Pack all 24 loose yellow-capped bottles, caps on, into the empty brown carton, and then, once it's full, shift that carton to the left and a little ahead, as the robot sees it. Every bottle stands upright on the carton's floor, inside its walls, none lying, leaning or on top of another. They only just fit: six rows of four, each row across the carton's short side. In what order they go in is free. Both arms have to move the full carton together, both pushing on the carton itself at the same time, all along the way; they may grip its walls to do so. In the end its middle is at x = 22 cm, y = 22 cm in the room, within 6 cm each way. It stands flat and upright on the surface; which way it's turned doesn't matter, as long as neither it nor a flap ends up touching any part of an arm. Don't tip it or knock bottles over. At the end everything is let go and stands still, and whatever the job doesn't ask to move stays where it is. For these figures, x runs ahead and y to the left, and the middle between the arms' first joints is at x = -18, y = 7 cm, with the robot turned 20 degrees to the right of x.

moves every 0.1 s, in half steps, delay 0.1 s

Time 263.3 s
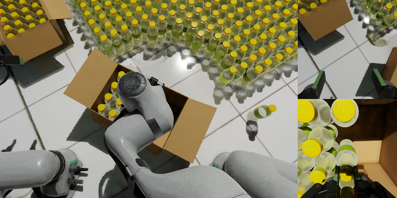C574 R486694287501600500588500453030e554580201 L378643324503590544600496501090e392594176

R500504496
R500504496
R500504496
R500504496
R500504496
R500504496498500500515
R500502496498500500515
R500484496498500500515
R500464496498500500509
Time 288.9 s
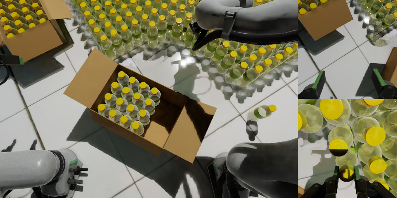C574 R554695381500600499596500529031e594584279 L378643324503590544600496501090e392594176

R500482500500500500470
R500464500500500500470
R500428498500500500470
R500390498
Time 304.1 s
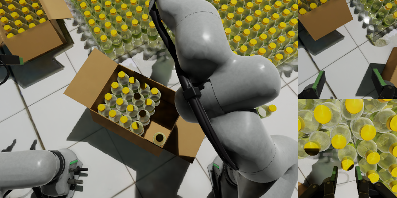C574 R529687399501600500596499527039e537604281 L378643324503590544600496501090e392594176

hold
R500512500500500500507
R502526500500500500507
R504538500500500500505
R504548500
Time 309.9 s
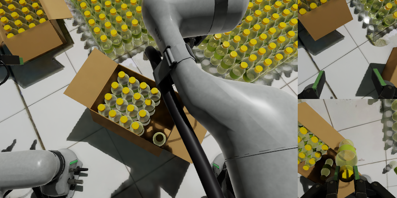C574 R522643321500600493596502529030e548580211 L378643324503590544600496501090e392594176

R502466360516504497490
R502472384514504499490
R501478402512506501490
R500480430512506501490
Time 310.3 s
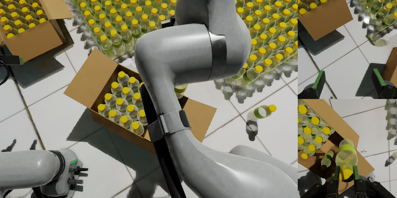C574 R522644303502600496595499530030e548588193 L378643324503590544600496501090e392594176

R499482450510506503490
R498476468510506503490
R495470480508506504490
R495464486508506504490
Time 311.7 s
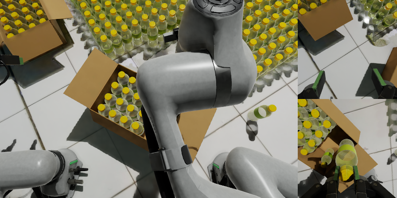C574 R522644298501600499596499529030e548594184 L378643324503590544600496501090e392594176

R492484496
R492486496
R492486496
R492486496
R492486496
R492486496
R494486496
R496488498
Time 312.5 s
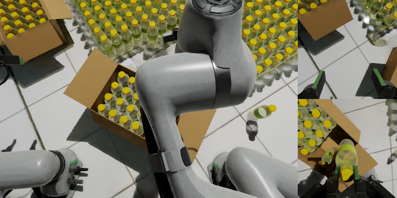C574 R522643298501600499596499529030e548594184 L378643324503590544600496501090e392594176

R498492498
R500496500
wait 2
R502514502
R502528502
R504558502
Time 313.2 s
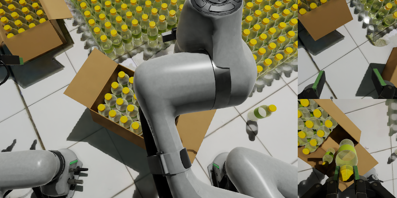C574 R521643297501600499596500528030e548594184 L378643324503590544600496501090e392594176

R504584504
R511602511
R519610513506498498490
R523610513506498498490
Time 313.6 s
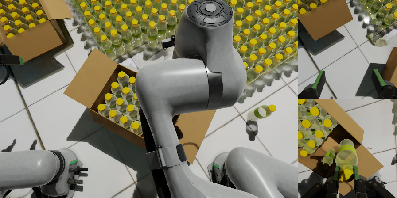C574 R521654297500600497596501527030e547595183 L378643324503590544600496501090e392594176

R525608511508496498490
R521608511508496498490
R518608509508494498490e507504490
R514608507508494498490e506500496
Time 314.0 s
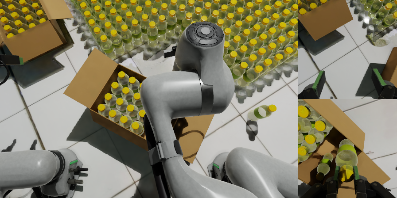C574 R523669298500600497597501526030e546596183 L378643324503590544600496501090e392594176

R512608507506494498490
R510600507504494498490
R510594507504494498490
R508578508502494500490
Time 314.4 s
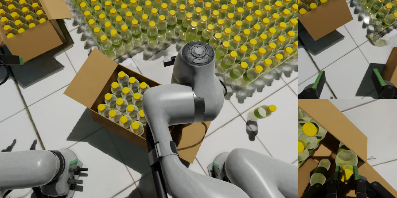C574 R523683297501600499597499526030e546596183 L378643324503590544600496501090e392594176

R508566508502494500490
R510554509502494500490
R509546511504494500490
R511540511504494500490
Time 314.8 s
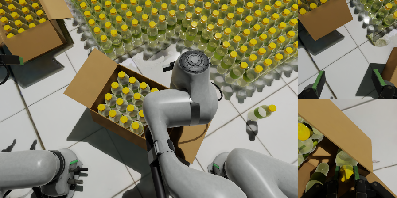C574 R523689297500600498597500526030e546595184 L378643324503590544600496501090e392594176

R511536511504494498490
R511528511504494498490
R511520513502494498490
R511516513502494498490
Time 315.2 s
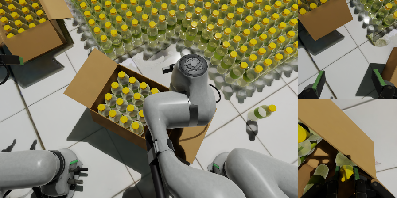C574 R523693297500600499597500526030e546594185 L378643324503590544600496501090e392594176

R511514513504494498490
R511514513504494498490
R509512513504494498490
R509512513504494498490
R509512511504494498490
R511512511504494498490
R511512511504494498490
R511512511504494498490
R511512511504494498490
R511512511504494498490
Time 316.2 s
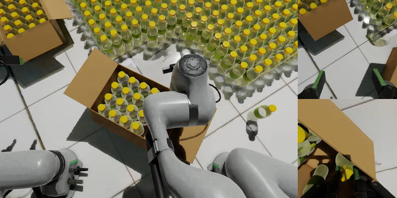C574 R523693297501600499596500527030e546594185 L378643324503590544600496501090e392594176

R510512509
R506508506
R504504504
hold
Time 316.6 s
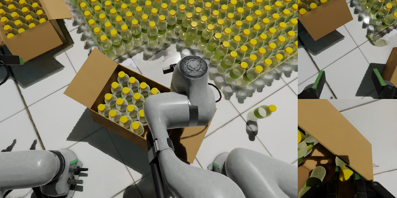C574 R524694298501600500596499528030e545594186 L378643324503590544600496501090e392594176

hold
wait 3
R500500502500500500514
R500500502500500500509
R500480502500500500509
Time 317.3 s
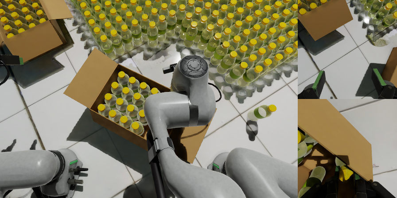C574 R524694299501600500596499528035e545594186 L378643324503590544600496501090e392594176

R500462500
R504418504
R510382509
R525386561500492496500
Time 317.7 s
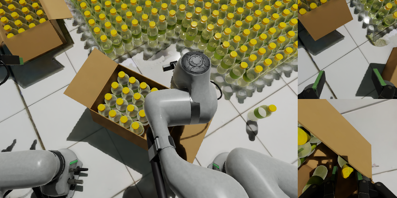C574 R523687300499600499596501529039e545593187 L378643324503590544600496501090e392594176

R540406614502484496500
R548448647496472496500
R551480667490464497500
R542498681488454499500e542388731
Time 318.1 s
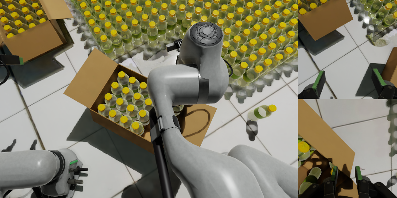C574 R531675319503600505592496539039e543588199 L378643324503590544600496501090e392594176

R532506684488448503500e583390745
R520506685488442505500
R514504681487442509500
R497498632489456511500
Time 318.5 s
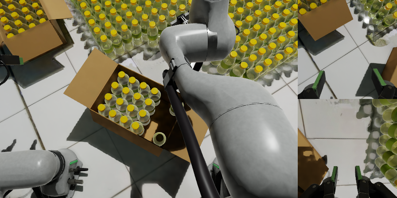C574 R541677346508600503578492562039e550576229 L378643324503590544600496501090e392594176

R486484603495468516500
R484482579497474514500
R487492561498478508500e497512556
R501496584498472502500e421538558
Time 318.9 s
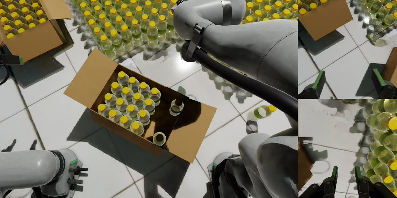C574 R541676361499600501569500572039e564573249 L378643324503590544600496501090e392594176

R510508575498476496500
R523524593497472488500
R528538610493470486500
R528544620493470486500
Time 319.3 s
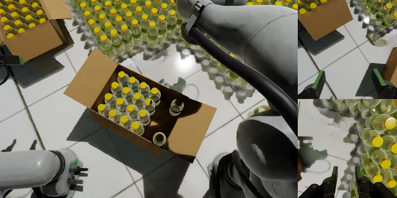C574 R543675373495600504560500580039e559576256 L378643324503590544600496501090e392594176

R528550620493474488500
R517556595493482488500
R506558574492488492500
R496550546492492494500
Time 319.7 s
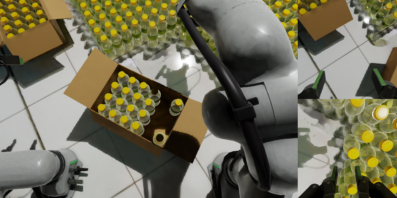C574 R549681390498600504551498586039e549586270 L378643324503590544600496501090e392594176

R491540526492494496500
R487522509492496496500
R486510501492498498500e481522513
R484500497494498500500
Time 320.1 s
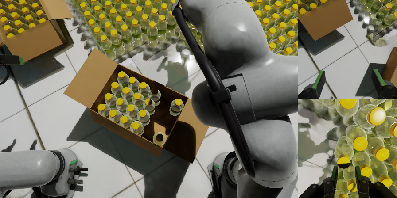C574 R550688395501600503548497587039e546593276 L378643324503590544600496501090e392594176

R486498495
R492498494
R492498492494500498500
R492498492494500498500
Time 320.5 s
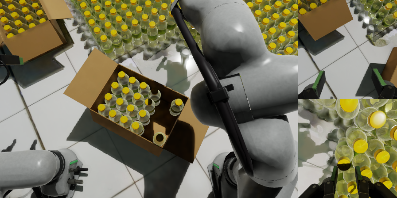C574 R549688395500600503548497588039e545593277 L378643324503590544600496501090e392594176

R492498492494500498500
R492498492494500498500
R492498492494500498500
R492498492494500498500
R494498494
R494500498
hold
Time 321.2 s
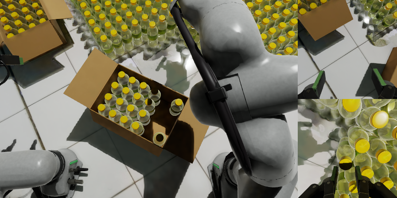C574 R548687395500600501548499588039e545594277 L378643324503590544600496501090e392594176

hold
hold
hold
hold
